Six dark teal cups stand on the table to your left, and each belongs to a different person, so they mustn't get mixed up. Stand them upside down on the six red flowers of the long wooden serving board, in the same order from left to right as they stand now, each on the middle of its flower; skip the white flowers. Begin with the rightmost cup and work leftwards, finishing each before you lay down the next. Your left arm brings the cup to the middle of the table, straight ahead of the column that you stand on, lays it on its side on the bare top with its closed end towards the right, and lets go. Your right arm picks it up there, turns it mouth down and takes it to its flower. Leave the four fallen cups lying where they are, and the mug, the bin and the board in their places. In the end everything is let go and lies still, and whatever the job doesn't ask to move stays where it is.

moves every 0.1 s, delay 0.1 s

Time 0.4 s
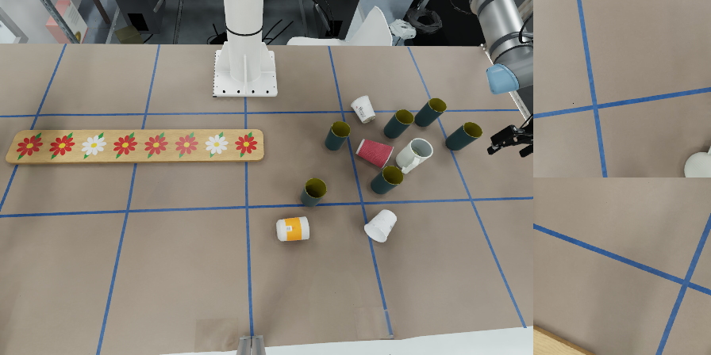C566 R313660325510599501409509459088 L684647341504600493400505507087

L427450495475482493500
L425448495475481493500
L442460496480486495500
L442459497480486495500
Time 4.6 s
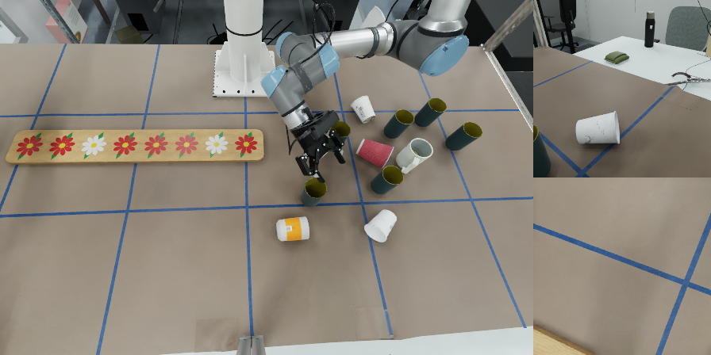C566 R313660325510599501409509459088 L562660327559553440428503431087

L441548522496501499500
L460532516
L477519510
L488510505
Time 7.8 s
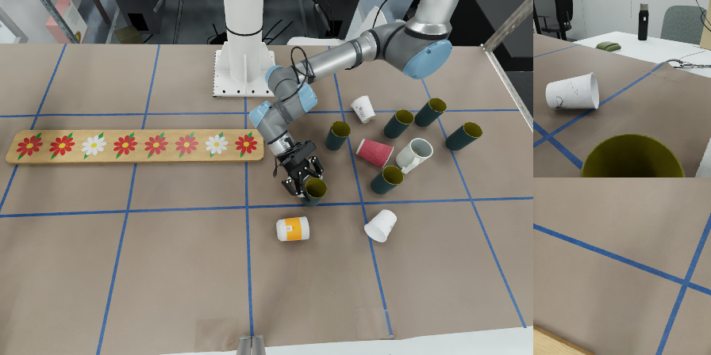C566 R313660325510599501409509459088 L557684321559550437427500431069

L502500499500500500460
L502500499500500500460
L502500499
L502500499
L502500499
L502500499
L501492500501498503490
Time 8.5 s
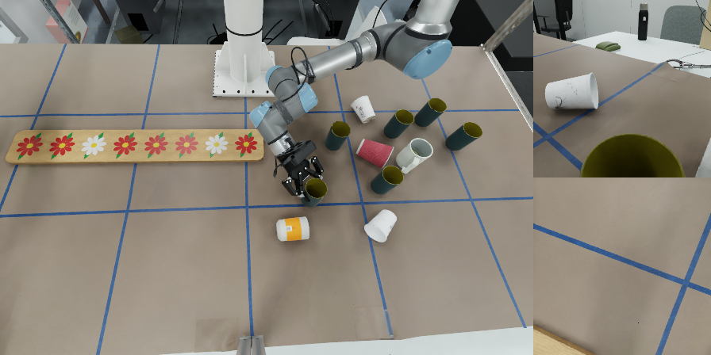C566 R313660325510599501409509459088 L557684321559550437427500432069

L499485501503497506490
L495479502505494513490
L492476504508491519490
L490477504510489524490
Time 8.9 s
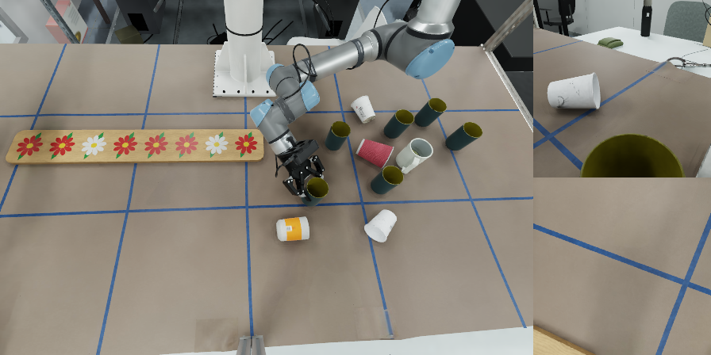C566 R313660325510599501409509459088 L557682321558554440429498430069

L489480505511488527490
L487483505511487529490
L486485505511487530490
L486487505512486530490
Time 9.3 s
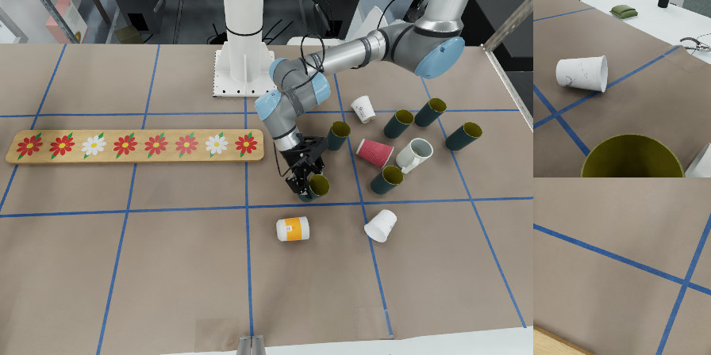C566 R313660325510599501409509459088 L555677322551571451438490422069

L485489506512486530490
L485490506512486530490
L485491506512487530490
L485491505512487530490
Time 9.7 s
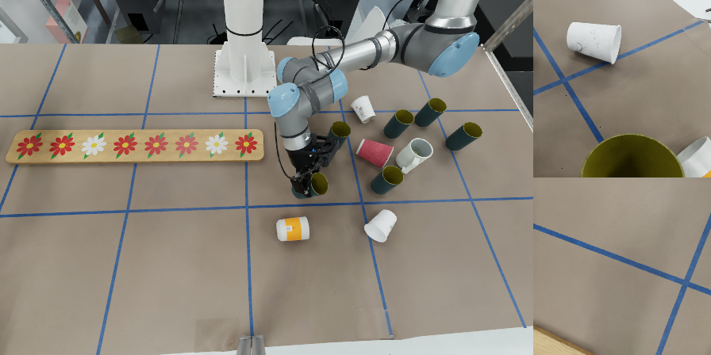C566 R313660325510599501409509459088 L552675323536586463451484415069

L485491505512487530490
L485491505512487529490
L485491505512487529490
L486491505511488527490
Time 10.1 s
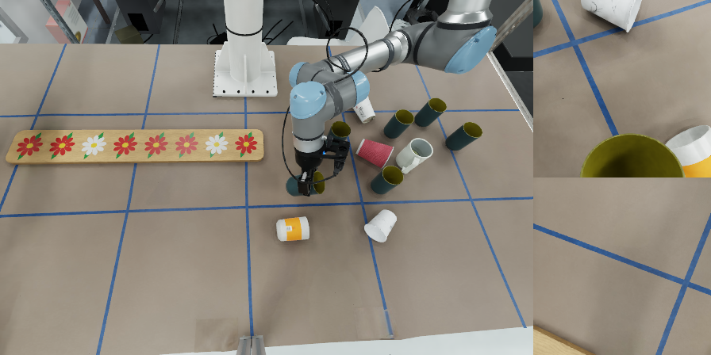C566 R313660325510599501409509459088 L548673324517595475465482408069

L488492504510489524490
L491494504508491519490
L493495503506493515490
L495497502504495510490
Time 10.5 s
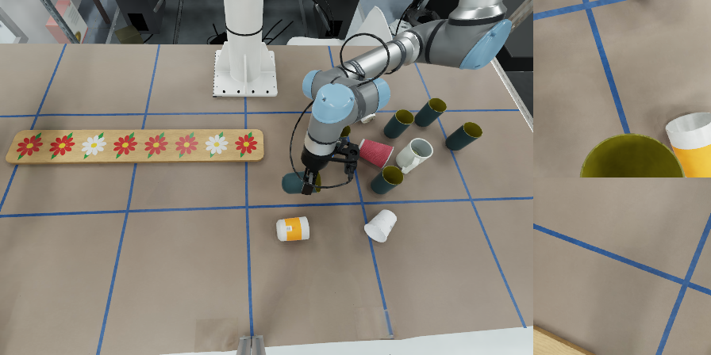C566 R313660325510599501409509459088 L545671325498599484477484404069

L497498501502497506490
L498499501501498503490
hold
hold
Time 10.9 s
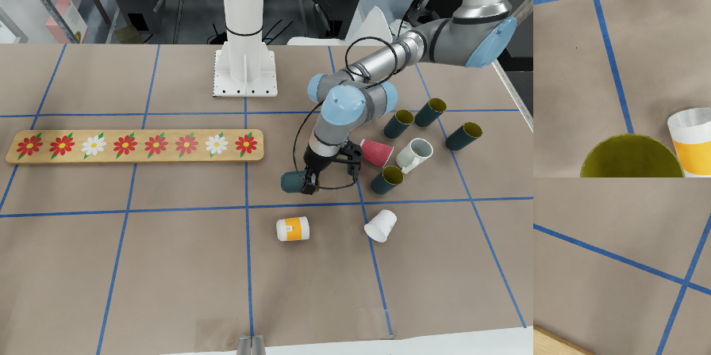C566 R313660325510599501409509459088 L545670325492599486481485403069

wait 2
L496502500501499501490
L486507501501498504490
L471514502502496509490
L452521504502494514490
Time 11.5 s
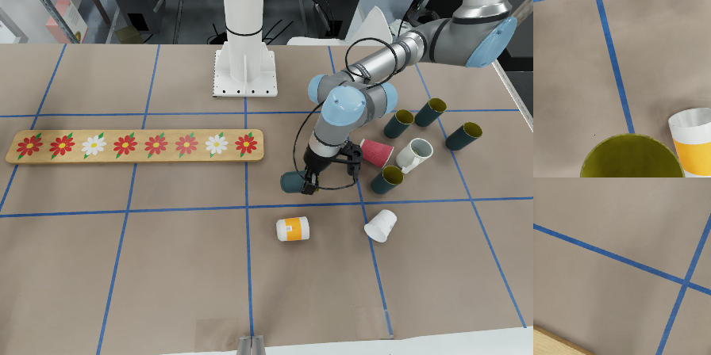C566 R313660325510599501409509459088 L544671325491599487483485403069

L436528508504492519490
L425533513506490522490
L419534519508489524490
L418534525510489525490
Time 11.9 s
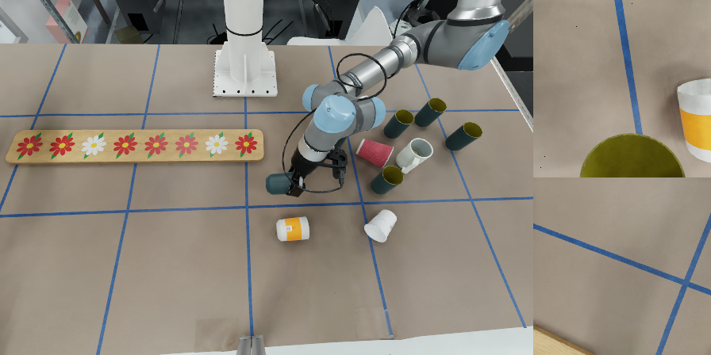C566 R313660325510599501409509459088 L528678326476596488493486401069

L422531529511490524490
L430527531512491522490
L442521530511493519490
L457515525509495514490
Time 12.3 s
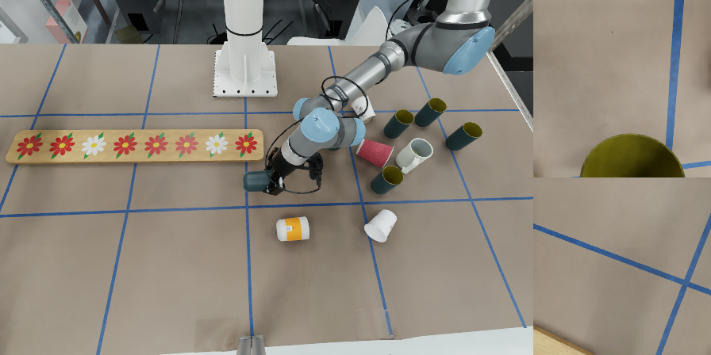C566 R313660325510599501409509459088 L513685332460592493502493400069

L472509518506497509490
L483505511504499506490
L490503507502500503490
L494501504
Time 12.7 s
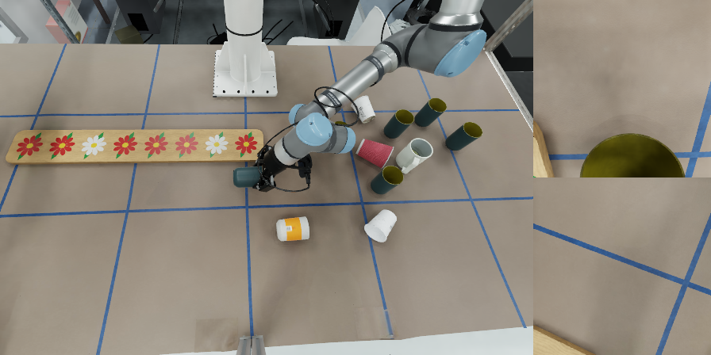C566 R313660325510599501409509459088 L505688336452588497506500400069

L496501503
L497500502
L497500502
L497500501
L497500501
L497500501
L498500501
L498500501
hold
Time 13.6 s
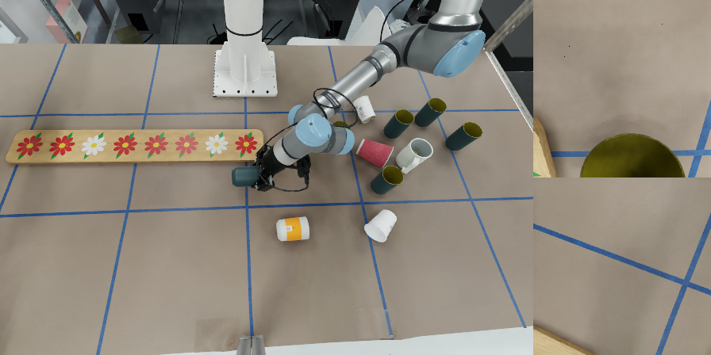C566 R313660325510599501409509459088 L504688337451587498506500400069

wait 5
L500506500
L500512500
L500518500
L499521499
L499520499
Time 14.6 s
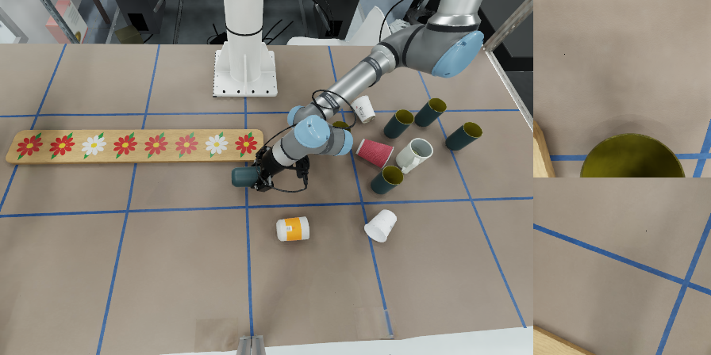C566 R313660325510599501409509459088 L503691337451587498505500400069

L499518499
L499514500
L500511500
L500507500500500500519
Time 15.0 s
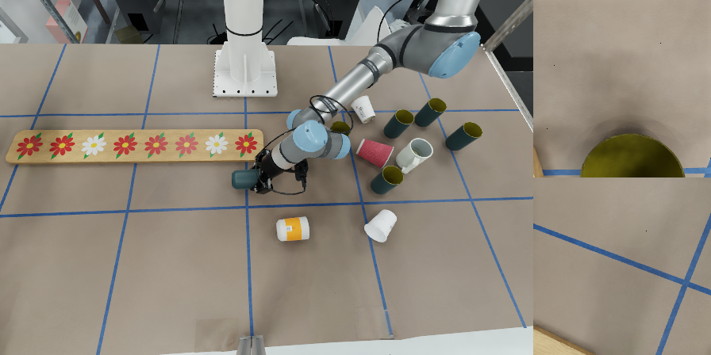C566 R313660325510599501409509459088 L503694337451587498505500400069

L500504500500500500519
L500502500500500500519
L500501500500499500519
L501501500500499500519
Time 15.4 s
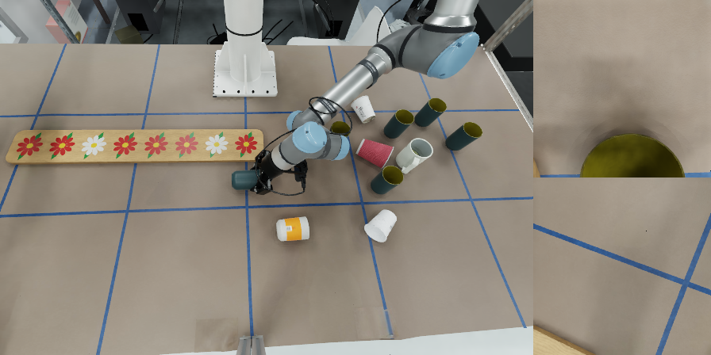C566 R313660325510599501409509459088 L503696337451587498505500400077

hold
hold
hold
hold
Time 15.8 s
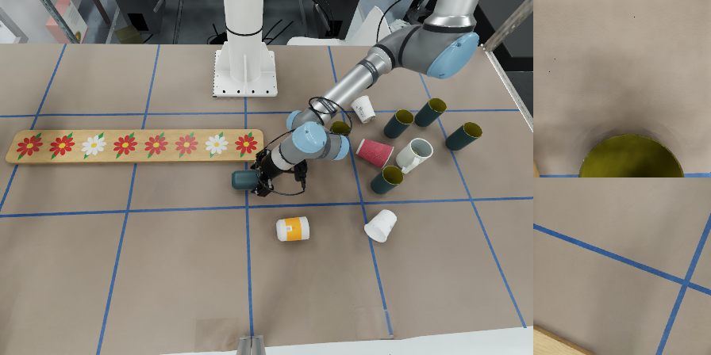C566 R313660325510599501409509459088 L503696337451587497506500400088

hold
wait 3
L505491500
L510481500
L522463503500501498500
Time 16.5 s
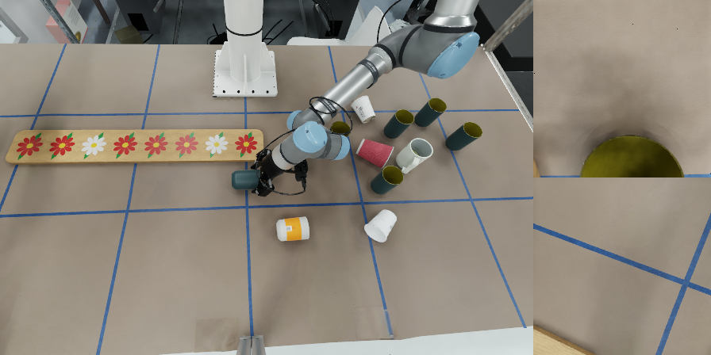C566 R313660325510599501409509459088 L503695337451587497506500400088

L533446504500501496500
L543437513499503489500
L549433522498504483500
L553434530497505477500
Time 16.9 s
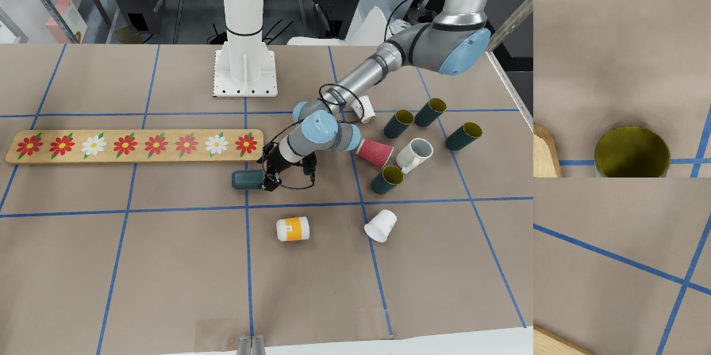C566 R313660325510599501409509459088 L510685339454589498505500400088

L556436536496506473500
L544452529497505478500
L545454530497505477500
L545454532497505476500
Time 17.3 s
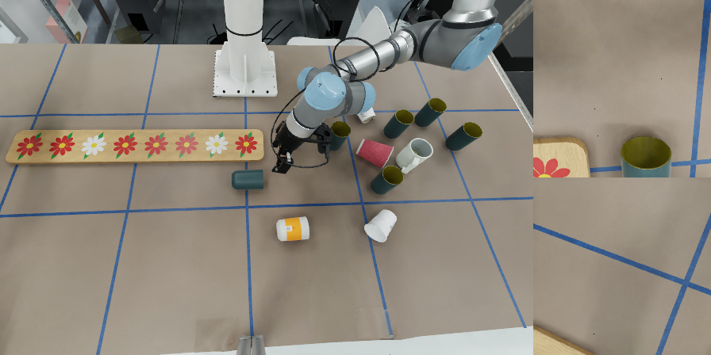C566 R313660325510599501409509459088 L522670346472596497500497400088

L543456532497505476500
L542457532497505476500
L535464526498505480500
L527471521499504484500
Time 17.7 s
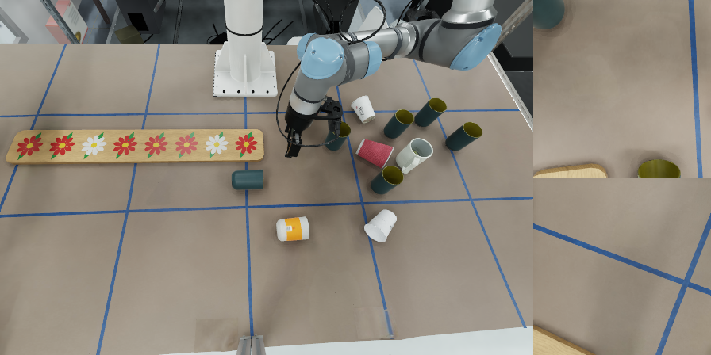C566 R313660325510599501409509459088 L533659354493600495495494400088

L517480514499503490500
L510487508500502494500
L505493504500501497500
L502496502
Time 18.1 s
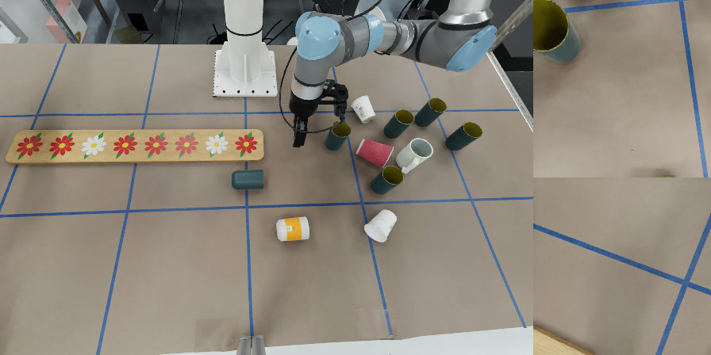C566 R313660325510599501409509459088 L537654357501600494492495400087

L500498501
hold
hold
hold
